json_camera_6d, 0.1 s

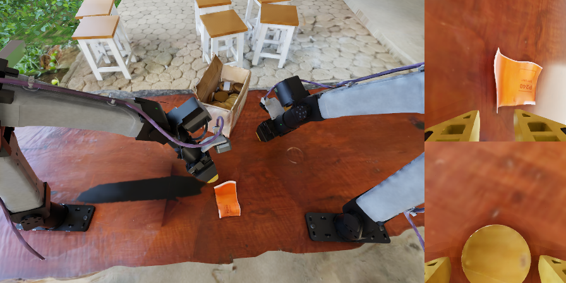R 207 -39 664, -18 19 96, 88 -40 24, 63. L 2 95 527, 59 69 42, 23 36 -91, 22. Camera 552, -2 -55 -84
{"right": {"position": [0.207, -0.039, 0.664], "rotation": [-0.433, -0.896, 0.098, 0.883, -0.400, 0.244], "gripper": 0.063}, "left": {"position": [0.002, 0.095, 0.527], "rotation": [0.773, -0.632, -0.050, 0.233, 0.356, -0.905], "gripper": 0.022}}

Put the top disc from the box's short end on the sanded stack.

{"right": {"position": [0.207, -0.039, 0.665], "rotation": [-0.433, -0.896, 0.098, 0.884, -0.400, 0.243], "gripper": 0.058}, "left": {"position": [0.002, 0.095, 0.527], "rotation": [0.773, -0.632, -0.050, 0.232, 0.355, -0.906], "gripper": 0.022}}
